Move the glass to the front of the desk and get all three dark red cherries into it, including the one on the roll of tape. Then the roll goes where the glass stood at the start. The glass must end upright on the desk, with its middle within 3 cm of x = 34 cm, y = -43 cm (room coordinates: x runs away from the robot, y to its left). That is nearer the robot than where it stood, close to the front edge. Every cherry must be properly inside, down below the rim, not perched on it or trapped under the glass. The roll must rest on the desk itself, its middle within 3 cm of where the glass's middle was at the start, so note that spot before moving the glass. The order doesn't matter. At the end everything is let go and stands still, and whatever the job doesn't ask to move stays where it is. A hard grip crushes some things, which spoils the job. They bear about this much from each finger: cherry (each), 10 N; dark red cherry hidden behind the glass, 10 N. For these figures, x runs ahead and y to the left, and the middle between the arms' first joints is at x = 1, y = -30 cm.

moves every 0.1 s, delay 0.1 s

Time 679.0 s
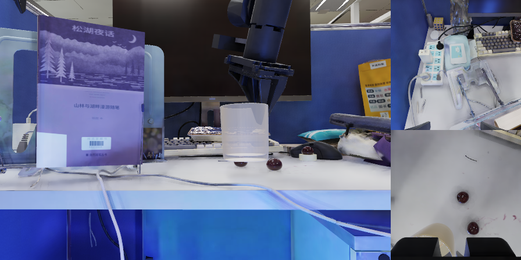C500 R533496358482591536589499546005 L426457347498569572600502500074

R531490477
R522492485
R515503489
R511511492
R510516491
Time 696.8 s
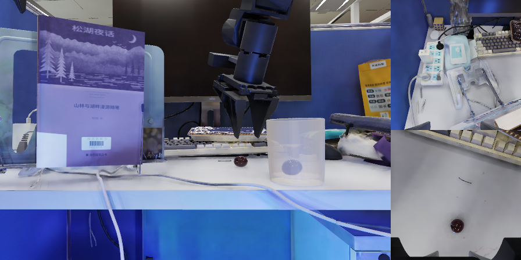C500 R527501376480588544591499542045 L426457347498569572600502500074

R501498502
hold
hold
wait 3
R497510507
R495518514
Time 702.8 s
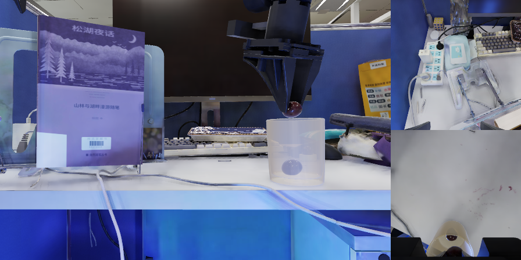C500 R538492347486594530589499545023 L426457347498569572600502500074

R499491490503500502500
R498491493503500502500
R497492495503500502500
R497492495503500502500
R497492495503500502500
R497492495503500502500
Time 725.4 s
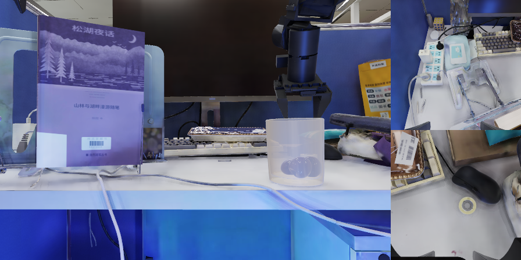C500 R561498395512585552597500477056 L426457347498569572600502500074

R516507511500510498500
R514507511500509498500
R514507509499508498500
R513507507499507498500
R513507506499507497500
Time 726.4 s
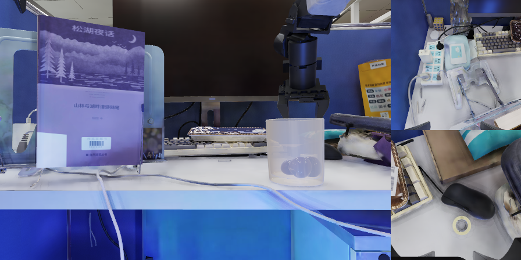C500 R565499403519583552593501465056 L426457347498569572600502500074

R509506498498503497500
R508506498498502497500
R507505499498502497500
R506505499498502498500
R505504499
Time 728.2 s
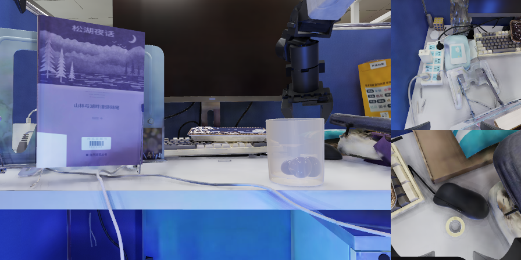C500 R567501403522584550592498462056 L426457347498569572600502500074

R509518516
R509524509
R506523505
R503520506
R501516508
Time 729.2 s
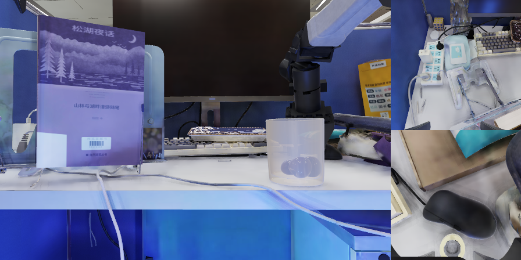C500 R572512409524584549592498460056 L426457347498569572600502500074

R500511506
R500508505
R500505503
R499502503
R499501503
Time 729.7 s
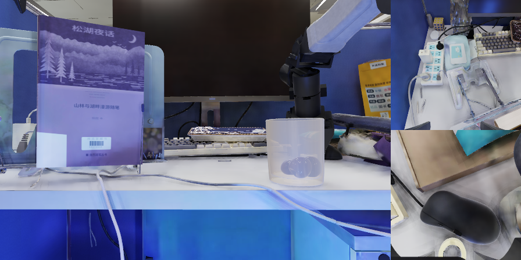C500 R572515409524584549592498460056 L426457347498569572600502500074

R499501503
R499501502
R499501502
R500502501
R500502500
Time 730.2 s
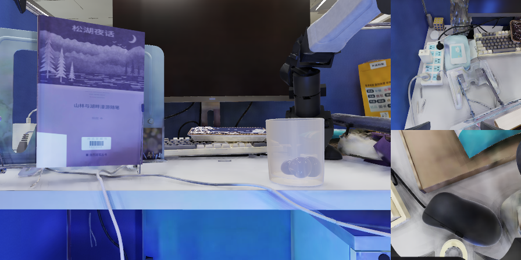C500 R572515410522583550592498462056 L426457347498569572600502500074

hold
R500502499
R500502499
R500502499
R500502499
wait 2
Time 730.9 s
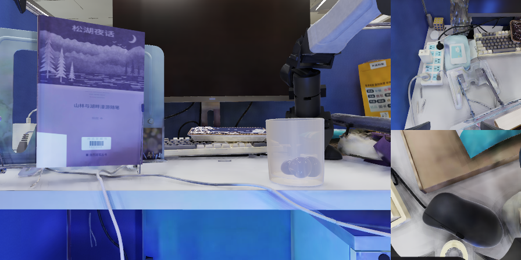C500 R572515410522584550592499462056 L426457347498569572600502500074

hold
hold
R500500500500500500477
R500500500500500500477
R500500500500500500488
hold
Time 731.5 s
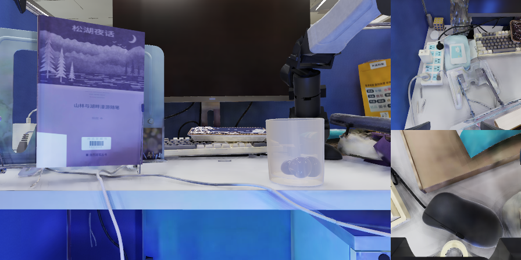C500 R572515410522584550593499462038 L426457347498569572600502500074

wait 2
R499489499500500500506
R499477498
R487469487499492500500
R477466476497485499500
R467476464495479499500
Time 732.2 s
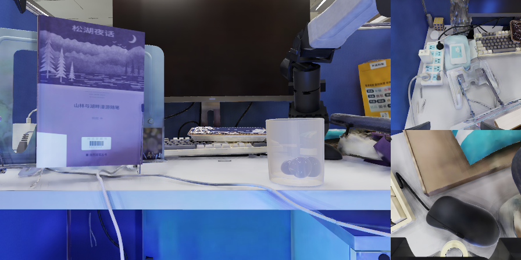C500 R572512408521585549594497465038 L426457347498569572600502500074

R459474467498476500500
R464472480503479501500
R465473486505479502500
R467476485506478502500
R474479486505482501500
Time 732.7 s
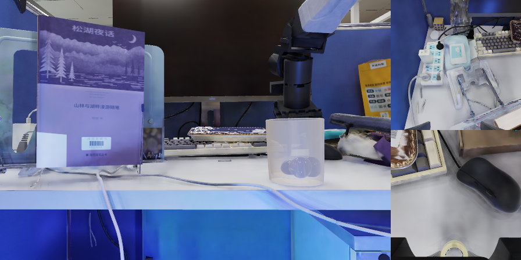C500 R559511395509589545599495491038 L426457347498569572600502500074

R472480483504481501500
R466479483504479502500
R469479484504481502500
R467479481503480502500
R466480479504479502500
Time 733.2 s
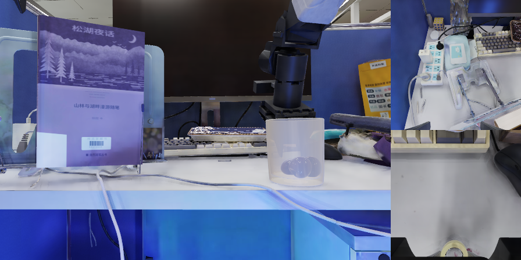C500 R549512386498590543599495514038 L426457347498569572600502500074

R472481481503482502500
R469481478503480502500
R466481478503479502500
R473482479503482502500
R470483477502481502500
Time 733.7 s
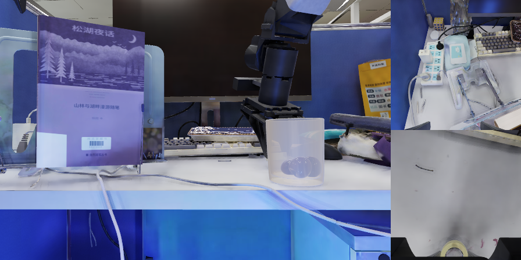C500 R539512377488591539593496536038 L426457347498569572600502500074

R468484475502479502500
R473484479502482502500
R472484478502482502500
R474483480502483502500
R477484479502484502500
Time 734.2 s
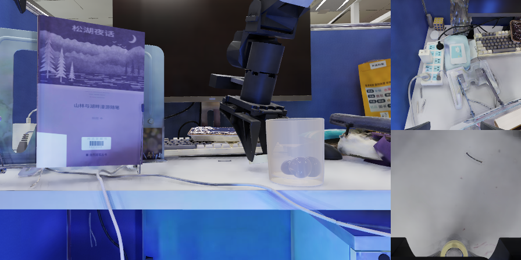C500 R529512369480592533583498556038 L426457347498569572600502500074

R480484481501486502500
R484484483501488502500
R487484486501490502500
R490485486501492502500
R491485486501493502500
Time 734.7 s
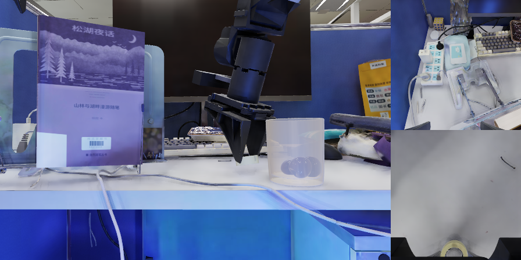C500 R523512364475592529575499566038 L426457347498569572600502500074

R491485486501493501500
R491484487501493501500
R491484487501493501500
R492484488501494502500
R495484490502496502500
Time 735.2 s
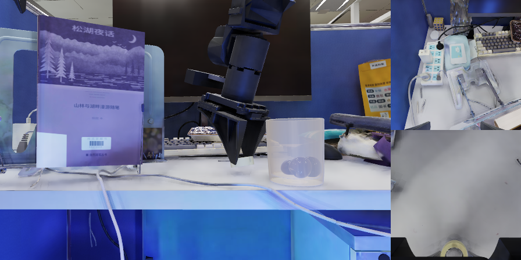C500 R520512362474593526570500571038 L426457347498569572600502500074

R497484492502497502500
R498484493502498502500
R497484495502498502500
R497484495502498502500
R497486496
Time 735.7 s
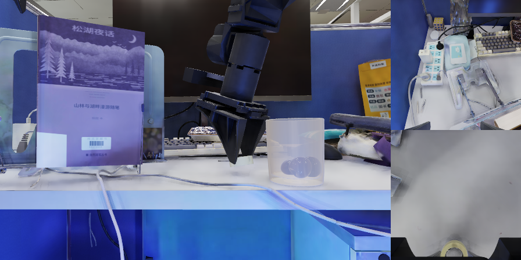C500 R520510361473593526569500572038 L426457347498569572600502500074

R498491497
R500499497
R502504497
R502505497
R501503499
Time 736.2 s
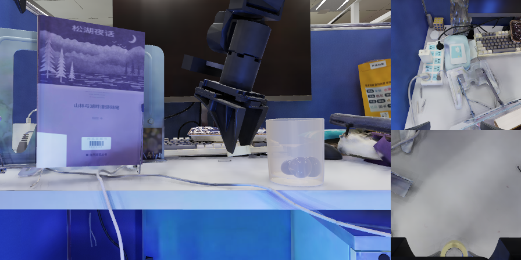C500 R519507360471592527568500573038 L426457347498569572600502500074

R500502500
R500502501
R500502501
R500502501
R500502501
R500502501
R500502501
R500502501
R500502501
R500502501
R500506501
R500510501
R500513501
R500516501
R500516501
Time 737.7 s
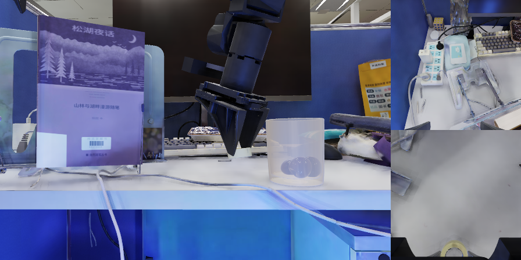C500 R520509359471592527568500573038 L426457347498569572600502500074

R500515501
R499514502
R499511502
R499509503501501500514
R499506502501501500514
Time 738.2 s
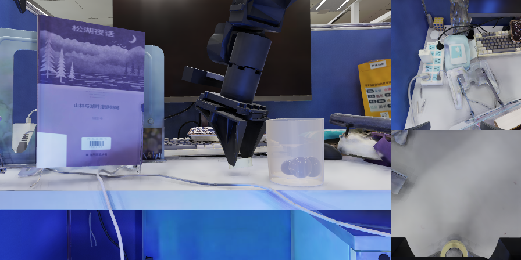C500 R520513359471592527568500573041 L426457347498569572600502500074

R500505502501501500511
R500505501
R501505500
R500504500
R500503500
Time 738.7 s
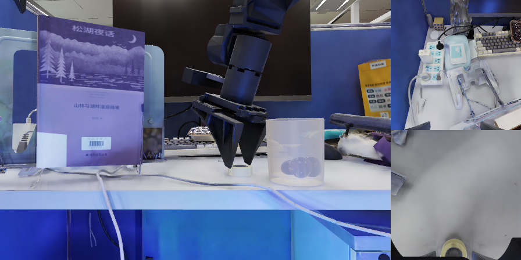C500 R519513360471592527568500573053 L426457347498569572600502500074

R500502501
hold
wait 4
R501491500
R501482499
R503465497
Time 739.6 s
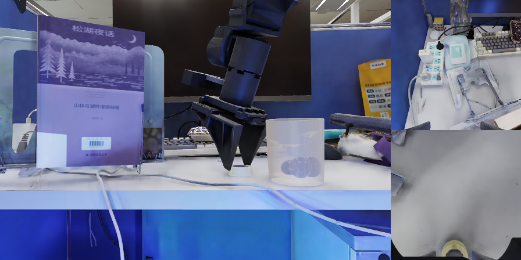C500 R519514359471592527569500573053 L426457347498569572600502500074

R504448497
R508434494
R513424488503500502500
R517429485
R516438484
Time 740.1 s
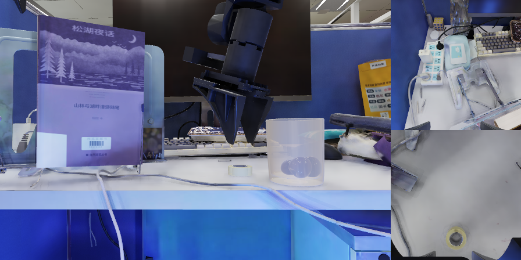C500 R521498356472592526569501573053 L426457347498569572600502500074

R514459490
R511475493
R508484496
R506484498
R505484500
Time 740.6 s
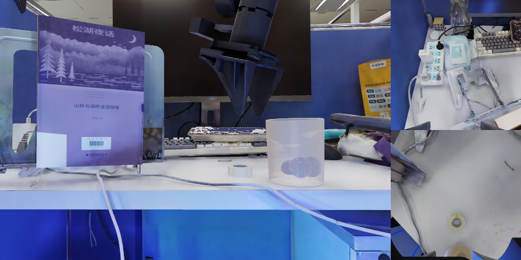C500 R523492354472593525569501572053 L426457347498569572600502500074

R504483501
R503484502503499501500
R501485502503499502500
R500489502
R499495500
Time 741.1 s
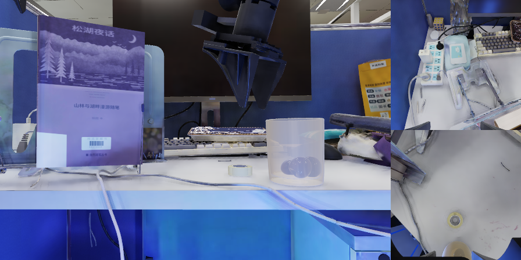C500 R525488354472592528569499573053 L426457347498569572600502500074

hold
R499504499
R499504499
R499503499
R499503499
R499503499
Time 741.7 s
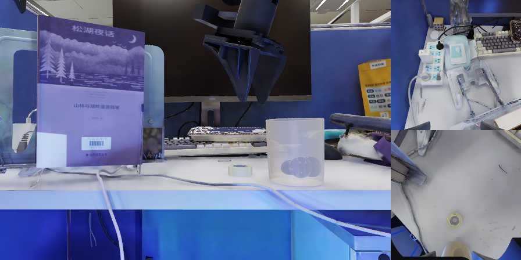C500 R525487354471592528569500573053 L426457347498569572600502500074

R499503500
R500503500
R500503500
R500503500
R500503500
R500503500
R500503500
R500503500
R500503500
R500503500
R500503500
R500503500
R500502500
hold
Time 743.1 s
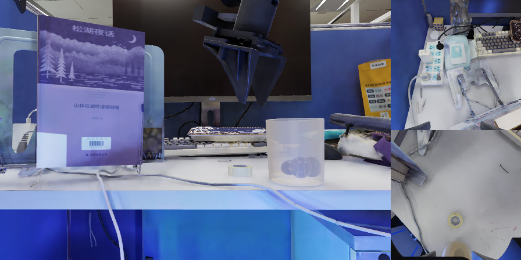C500 R525488354471592527569500573053 L426457347498569572600502500074

done
